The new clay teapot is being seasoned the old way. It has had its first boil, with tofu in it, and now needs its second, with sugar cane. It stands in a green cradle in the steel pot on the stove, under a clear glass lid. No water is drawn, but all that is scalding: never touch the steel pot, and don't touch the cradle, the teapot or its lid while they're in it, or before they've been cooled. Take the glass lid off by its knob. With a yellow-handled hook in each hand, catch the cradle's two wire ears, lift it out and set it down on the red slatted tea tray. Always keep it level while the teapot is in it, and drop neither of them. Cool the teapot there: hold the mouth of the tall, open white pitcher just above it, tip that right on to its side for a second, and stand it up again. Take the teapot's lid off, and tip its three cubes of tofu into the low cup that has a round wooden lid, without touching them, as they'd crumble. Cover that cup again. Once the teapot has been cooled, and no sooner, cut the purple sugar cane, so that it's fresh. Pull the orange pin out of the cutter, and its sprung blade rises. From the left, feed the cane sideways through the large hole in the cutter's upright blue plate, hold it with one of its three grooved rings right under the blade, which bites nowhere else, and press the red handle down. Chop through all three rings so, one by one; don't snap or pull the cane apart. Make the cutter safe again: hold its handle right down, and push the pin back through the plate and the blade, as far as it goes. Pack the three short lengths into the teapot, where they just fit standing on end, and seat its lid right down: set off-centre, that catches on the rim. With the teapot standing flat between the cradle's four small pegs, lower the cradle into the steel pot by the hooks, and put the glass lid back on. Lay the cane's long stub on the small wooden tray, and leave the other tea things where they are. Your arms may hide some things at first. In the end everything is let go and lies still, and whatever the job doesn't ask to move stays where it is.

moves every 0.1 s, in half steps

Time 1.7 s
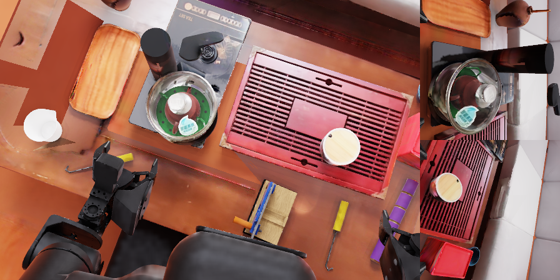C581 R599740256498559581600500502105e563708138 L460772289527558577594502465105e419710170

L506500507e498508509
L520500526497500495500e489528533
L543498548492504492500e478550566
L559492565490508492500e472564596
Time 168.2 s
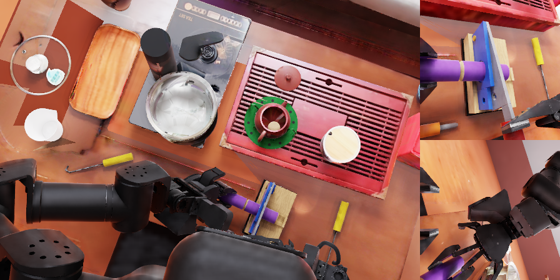C581 R519782231408523533539529587042e592714155 L515802261564577499462531413029e405717252

R533520519509502496500e494512512
R564534541517502492500e490526527
R592546555522502489500e486536540
R606548562524504487500e487540550
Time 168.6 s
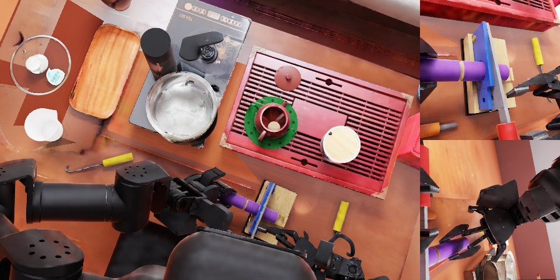C581 R528787236409522534538519591042e590719159 L515802261564577499462531413029e405717252

R603546557524504487500e485538553
R585528551524504488500e485536553
R566520539519504492500e489526543
R543510525511502495500e492516530
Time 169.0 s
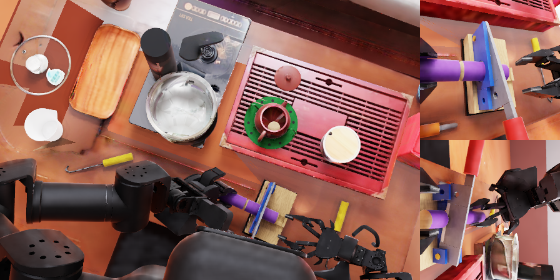C581 R546795244411525538540502592042e587725169 L515802261564577499462531413029e405717252

R518502516506502499500e497508513
R507494511
R502494508
R501494506
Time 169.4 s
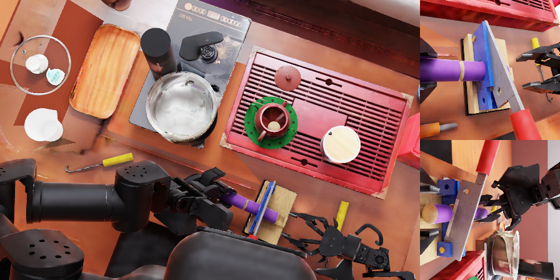C581 R547796245411525539540501592042e587726171 L515802261564577499462531413029e405717252

R501494506
R499494506
R499494504
R501496504
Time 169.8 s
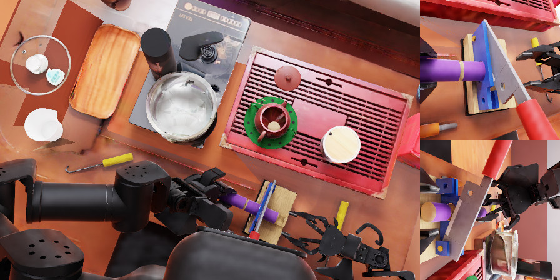C581 R547795246411524539540500591042e587726171 L515802261564577499462531413029e405717252

hold
hold
hold
hold
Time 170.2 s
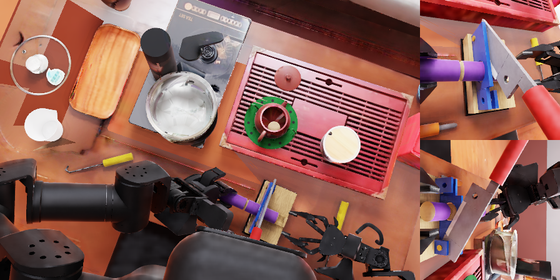C581 R547795246411524539540500591042e587726171 L515802261564577499462531413029e405717252

hold
hold
hold
hold
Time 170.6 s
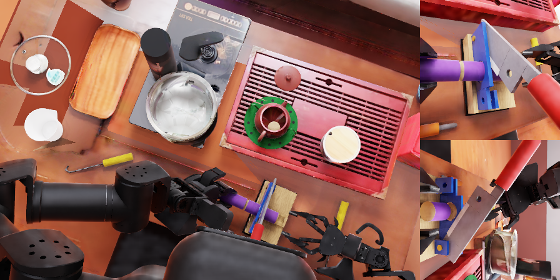C581 R547795246411524539540500591042e587726171 L515802261564577499462531413029e405717252

hold
R487514507e490508508
R459536519e468524532
R446540524e461528537
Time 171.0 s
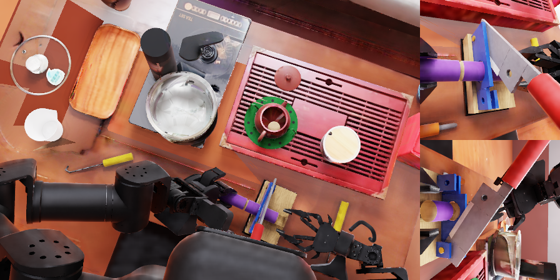C581 R543799248411525539540500591042e584729174 L515802261564577499462531413029e405717252

R467520516e478516521
R493504506
hold
hold
hold
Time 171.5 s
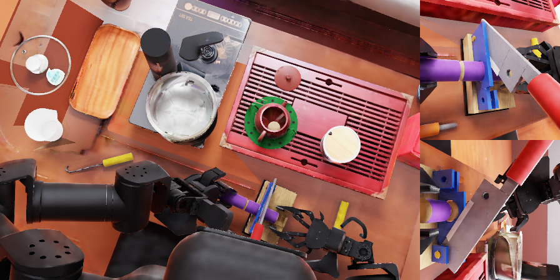C581 R540801249411524539540500591042e582730177 L515802261564577499462531413029e405717252

R500500500500500500478
R498500500500500500478
R498500498500500500485
R498500498500500500492
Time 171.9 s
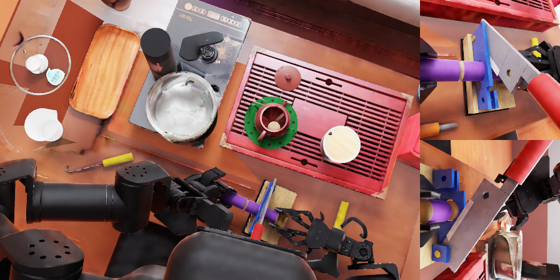C581 R541801249411524540541500591029e582730177 L515802261564577499462531413029e405717252

R500500498500500500492
R500500498500500500492
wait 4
R510494510501498496490e513496501
R536478535507490486490e541488511
R567452563515480476490e577474526
R587424587521472467490e607456540
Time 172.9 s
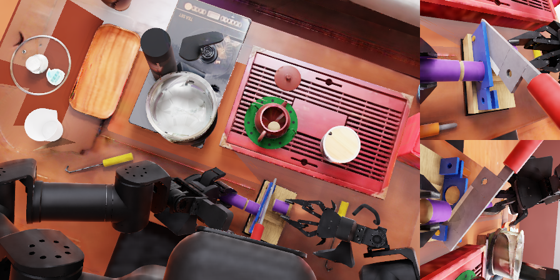C581 R550795256411533533531491595029e592726179 L515802261564577499462531413029e405717252

R588402591522466460490e621436545
R577390579521464458490e621418545
R561392560519468459490e609406539
R543404537514472462490e589406531
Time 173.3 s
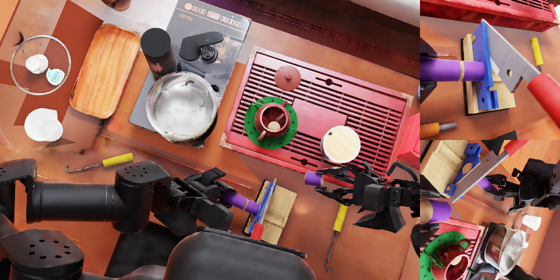C581 R565775270419555519504473596029e614711187 L515802261564577499462531413029e405717252

R529426518510478469490e564420523
R514454509506486480490e538448514
R505482503503494493490e514480507
R500496500
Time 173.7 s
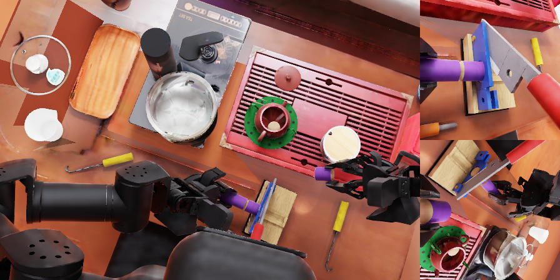C581 R568767272424564514493470595029e622701189 L515802261564577499462531413029e405717252

hold
hold
hold
R497502503500498498490e499502504
R485508505499494496490e497508513
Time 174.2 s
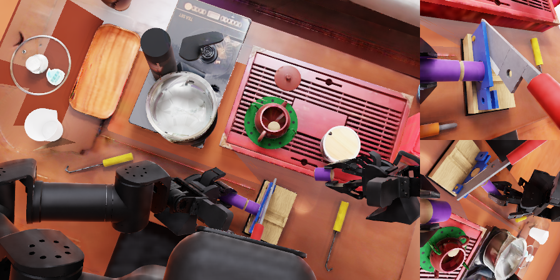C581 R567768272425564513492470595029e622701191 L515802261564577499462531413029e405717252

R465516510501488494490e492518526
R446520516502482491490e486524540
R433522523504476489490e484528555
R423522530507470484490e479528572
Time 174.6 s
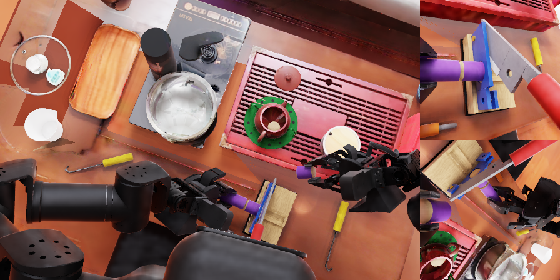C581 R556773275429570504476471593029e619706199 L515802261564577499462531413029e405717252

R418522537509466477490e476522585
R419518543512462473490e475514598
R423510550517458467490e473502607
R436506555522456460490e470490613
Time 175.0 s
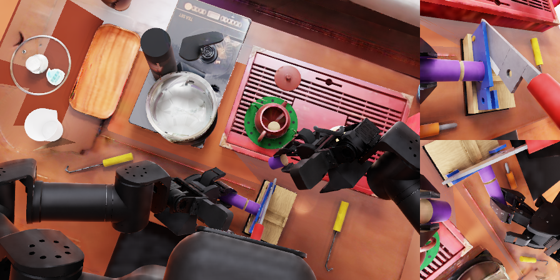C581 R542778282447585493446472579029e614708218 L515802261564577499462531413029e405717252

R450500562525458456490e470474613
R466490569529460455490e470462611
R484484573532460452490e468450605
R499478576532464452490e470442595
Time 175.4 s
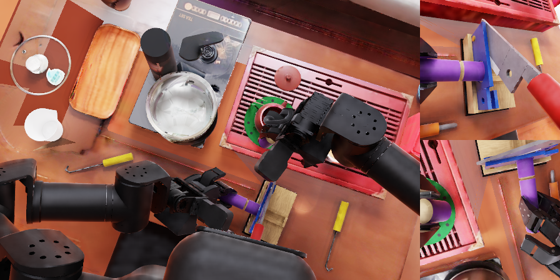C581 R537778296479598501419482556029e608701238 L515802261564577499462531413029e405717252

R508470574531470454490e471438582
R518468572530476459490e474440567
R518468564527480463490e477446552
R515472548521486473490e482458539
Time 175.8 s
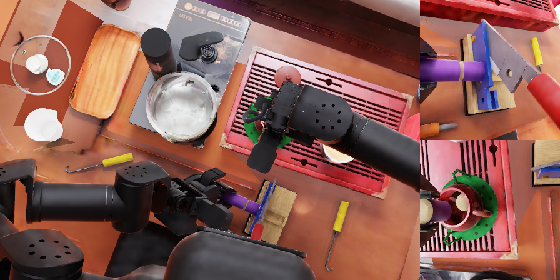C581 R540773309505598519408497540029e603691251 L515802261564577499462531413029e405717252

R508480529511490485490e490474521
R505490511505496493490e496488509
R501496506
hold
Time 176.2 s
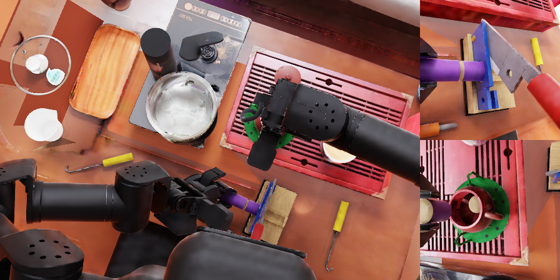C581 R541771311509597522407500537029e602688253 L515802261564577499462531413029e405717252

hold
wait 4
R500522500e496508499
R500562502e484524500
R503576495e481530498
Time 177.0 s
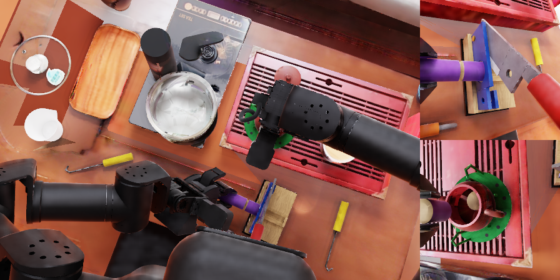C581 R541777312509597524407500537029e600690254 L515802261564577499462531413029e405717252

R504548491e489518498
R501514496
R500502500
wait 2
R511510493e509502494
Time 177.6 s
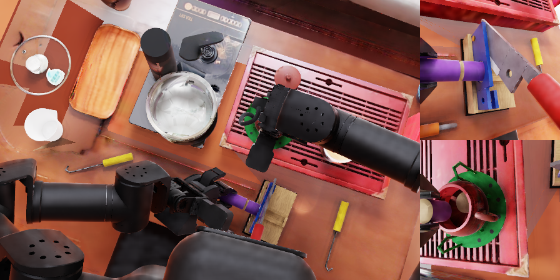C581 R542781311509597523407500537029e599692253 L515802261564577499462531413029e405717252

R531526485e519504483
R538532477e524506478
R522520481e513504487
R504506491
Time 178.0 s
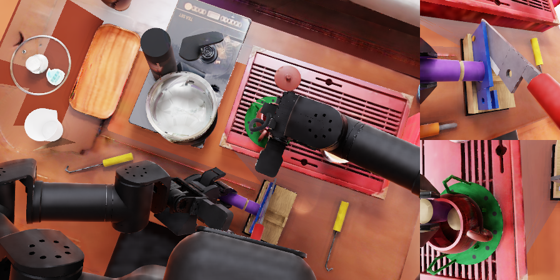C581 R547785309510597523407500538029e602693251 L515802261564577499462531413029e405717252

hold
hold
hold
R500500498500500500514
R500500498500500500514
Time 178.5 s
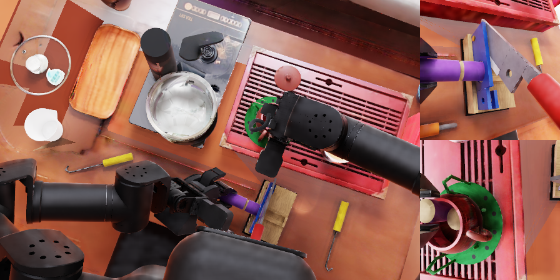C581 R547785309510597523407500537035e602693251 L515802261564577499462531413029e405717252

R500500498500500500511
hold
hold
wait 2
R500476500
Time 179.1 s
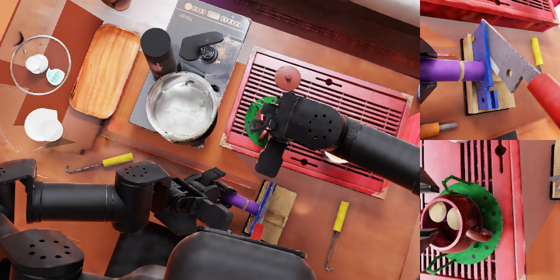C581 R547785308510597522407501537042e602692251 L515802261564577499462531413029e405717252

R500452500
R497460507
R497482507
R498496502
